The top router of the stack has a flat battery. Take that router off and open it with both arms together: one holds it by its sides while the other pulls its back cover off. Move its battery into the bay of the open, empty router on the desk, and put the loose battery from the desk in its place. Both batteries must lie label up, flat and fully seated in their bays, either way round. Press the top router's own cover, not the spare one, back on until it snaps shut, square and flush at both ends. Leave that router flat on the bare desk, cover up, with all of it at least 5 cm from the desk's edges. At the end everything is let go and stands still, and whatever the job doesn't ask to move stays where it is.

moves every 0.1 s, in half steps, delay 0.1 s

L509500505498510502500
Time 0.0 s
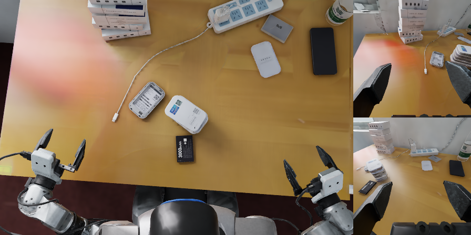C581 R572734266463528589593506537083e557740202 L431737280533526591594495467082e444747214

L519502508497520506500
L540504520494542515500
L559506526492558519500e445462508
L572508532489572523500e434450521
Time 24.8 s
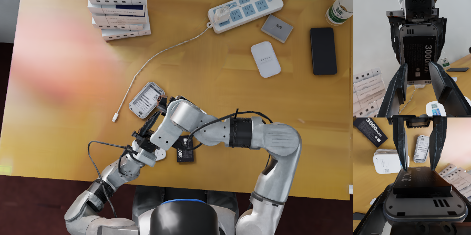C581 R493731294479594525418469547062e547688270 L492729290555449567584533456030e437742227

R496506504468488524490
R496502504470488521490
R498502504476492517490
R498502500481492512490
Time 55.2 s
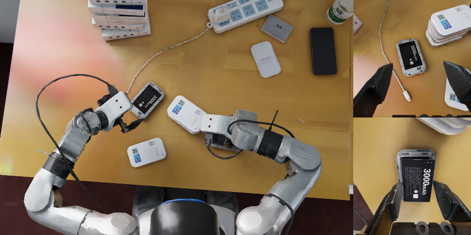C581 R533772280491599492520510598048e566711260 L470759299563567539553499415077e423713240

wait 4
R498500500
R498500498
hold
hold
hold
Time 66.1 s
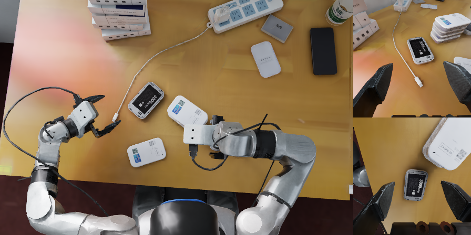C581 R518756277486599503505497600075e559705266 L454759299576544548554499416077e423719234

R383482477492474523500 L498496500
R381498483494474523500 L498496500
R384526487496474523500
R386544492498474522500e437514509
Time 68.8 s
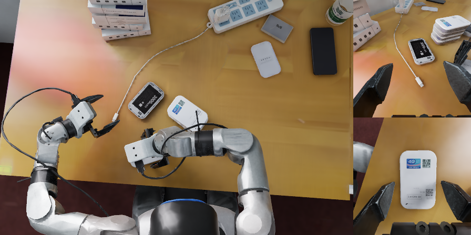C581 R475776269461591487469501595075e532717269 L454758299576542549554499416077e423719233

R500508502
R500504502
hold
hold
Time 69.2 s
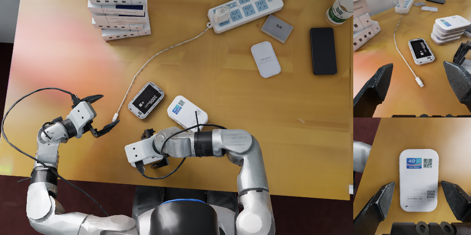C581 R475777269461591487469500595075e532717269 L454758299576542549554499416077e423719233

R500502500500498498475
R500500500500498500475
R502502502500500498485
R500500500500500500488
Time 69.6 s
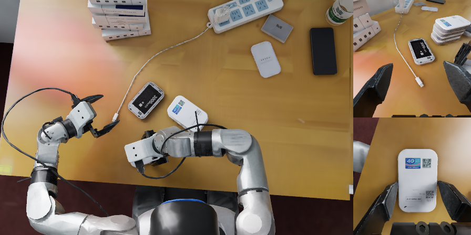C581 R475777269461591488469500595063e532717269 L454758299576542549554499416077e423719233

R500500500500500500488
R500500498500498500488
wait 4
R500496500
R500492500
R500478500
R500464500
R524438495500508500490
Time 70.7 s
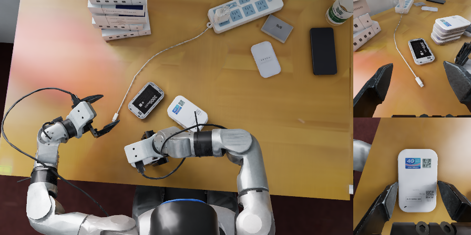C581 R475776269462592488468499595063e533716269 L454758299576542549554499416077e423719233

R549424487498514500490
R576418478498518500490
R587420468498518502490
R599428467498520502490
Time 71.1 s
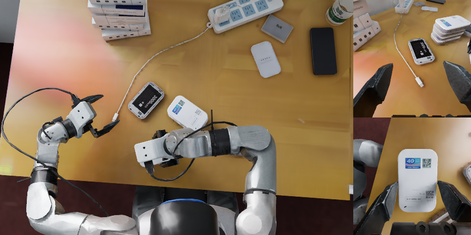C581 R485765268461592491477499597063e542712270 L454758299576542549554499416077e423719233

R603434468498520502490
R606448480498522502490
R611460488498522502490
R613482504500522502490
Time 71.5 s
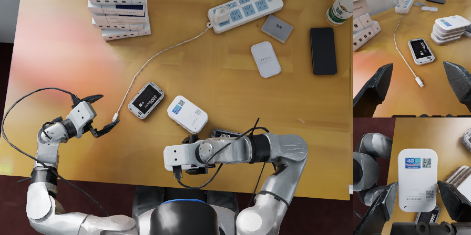C581 R504755265460592497492500600063e560709264 L454758299576542549554499416077e423719233

R608498512500520504490
R600516535504520504490
R596528546506518503490
R590540548504518504490
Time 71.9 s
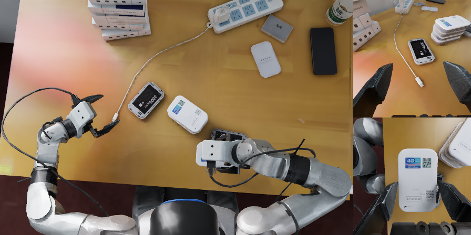C581 R525756267460592501508502600064e578702247 L454758299576542549554499416077e423719233

R594546550506518501490
R573548540504514500490
R556548530504510500490
R532540519502506500490
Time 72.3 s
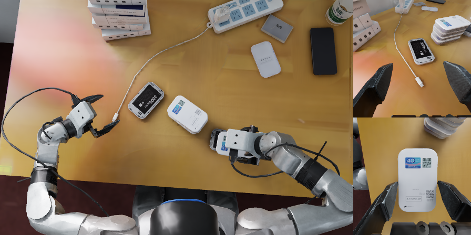C581 R539765274459591507518501598064e581701239 L454758299576542549554499416077e423719233

R519532508
R508516503
R508508499
R508502499
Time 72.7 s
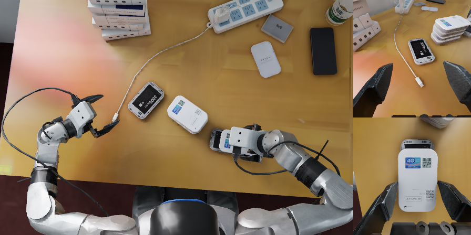C581 R541770275459591507519501598064e581704239 L454758299576542549554499416077e423719233

R508502499
R508500499
R508500499
R506500501
R504500502
hold
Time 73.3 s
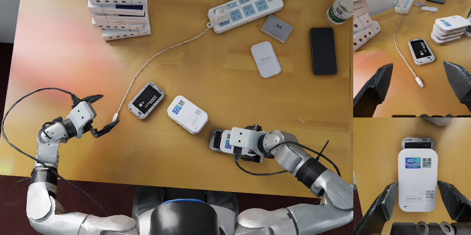C581 R541770275459591507519501598064e581703239 L454758299576542549554499416077e423719233

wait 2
R496500500
R490500503
R478504504500500498490
R462504506502498498490
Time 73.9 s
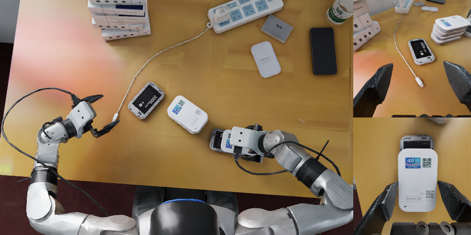C581 R541770275460591508520501598064e581704240 L454758299576542549554499416077e423719233

R464506504
R470508501
R480506500
R484506498
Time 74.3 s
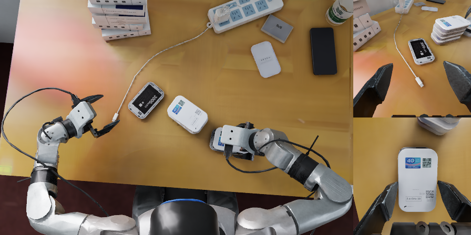C581 R536771277461592509519499598064e580707243 L454758299576542549554499416077e423719233

R490506497
R490506497
R494506499
R496506500
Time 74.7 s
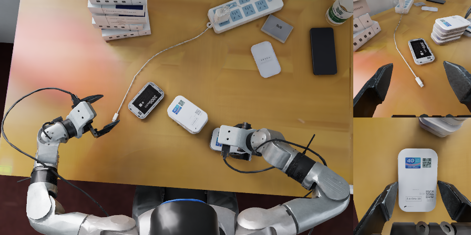C581 R535772277461592508520500598064e579708244 L454758299576542549554499416077e423719233

R494508499
R494510499
R496510498
R498508498
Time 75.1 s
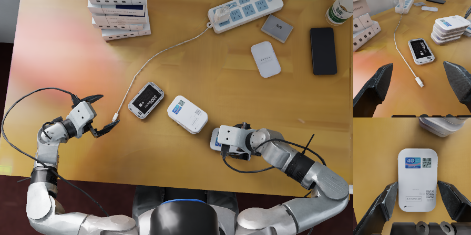C581 R534773277461592508520500598064e579709244 L454758299576542549554499416077e423719233

R498506498
R498506498
R500506496
R500504496
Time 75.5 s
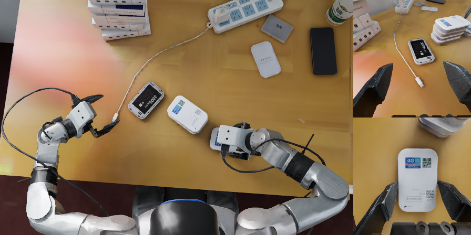C581 R534773277461592508519499598064e579709244 L454758299576542549554499416077e423719233

R500504496
R500504496
hold
hold
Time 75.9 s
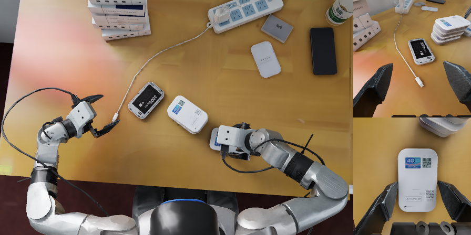C581 R534774277461592508519500598064e579710244 L454758299576542549554499416077e423719233

R498496502
R498496502
R498498502
R498498504
R498498502
hold
R498498502502500500514
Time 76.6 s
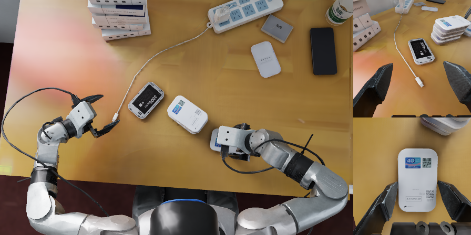C581 R534774276461592508519500598064e579710244 L454758299576542549554499416077e423719233

R498498502500500500511
R500498500500498500508
hold
hold
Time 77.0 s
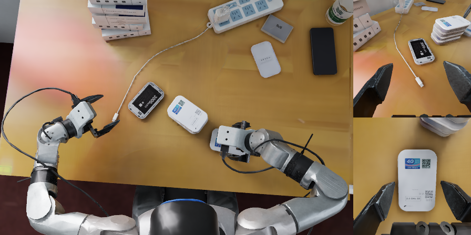C581 R534774277461592508519499598074e579710244 L454758299576542549554499416077e423719233

hold
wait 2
R502494500
R500490500
R504480498499500494500
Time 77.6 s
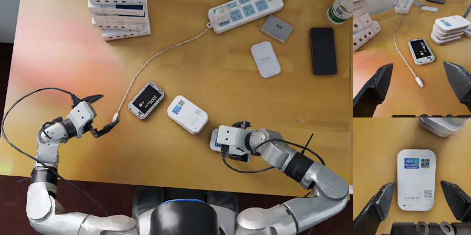C581 R535773277462592509519499598074e579709244 L454758299576542549554499416077e423719233

R506474495497500492500
R519482492494502479500
R531496489488502467500
R531504487488502467500
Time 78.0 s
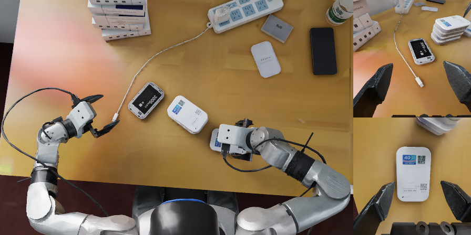C581 R537769278470595509519497598074e578707245 L454758299576542549554499416077e423719233

R526510483489502475500
R517508488494502487500
R505504493497500494500
hold
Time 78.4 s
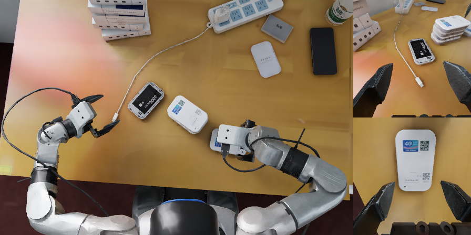C581 R541770276482598504520499598074e577706248 L454758299576542549554499416077e423719233

hold
R496500498
R496500498
hold
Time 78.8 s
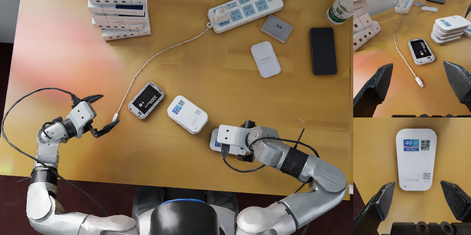C581 R541770276483598504520500598074e577706249 L454758299576542549554499416077e423719233

hold
hold
R500502498500500500460
R500502496500500500460
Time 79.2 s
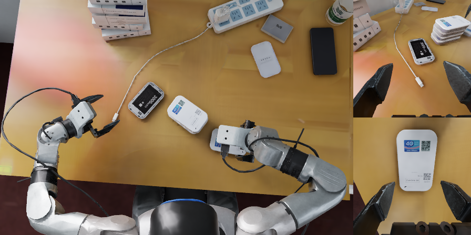C581 R541770276483598504519500598067e577707249 L454758299576542549554499416077e423719233

R500510496498500500469
R502516496498500500488
R505524493
R511526489
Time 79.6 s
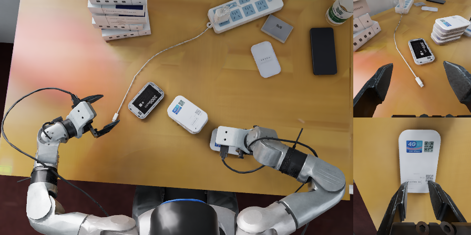C581 R540772275483598503518501598031e577707249 L454758299576542549554499416077e423719233

R509522487
R509516489
R509516487
R509514487
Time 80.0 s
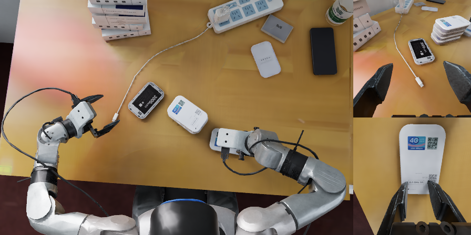C581 R541773274481598504518499598030e577708248 L454758299576542549554499416077e423719233

R504502496496502496500
R498490504496504496500
R494482505496504496500
R488476503
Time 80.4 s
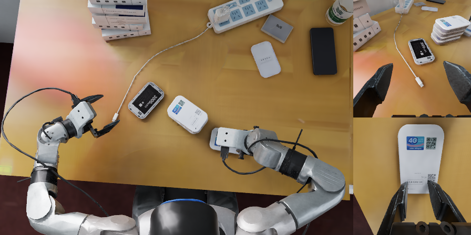C581 R541773275483598505518498598030e576708249 L454758299576542549554499416077e423719233

R435486509
R385496517
R411508512
R481514506497508494500
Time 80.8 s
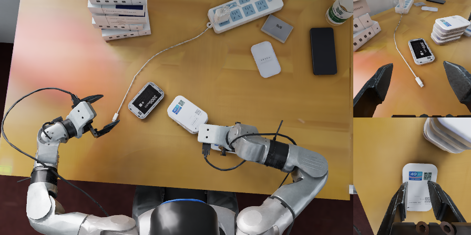C581 R526771277480598503515500599030e569713256 L454758299576542549554499416077e423719233

R518522496498506496500
R511526487
R511522487
R511518491
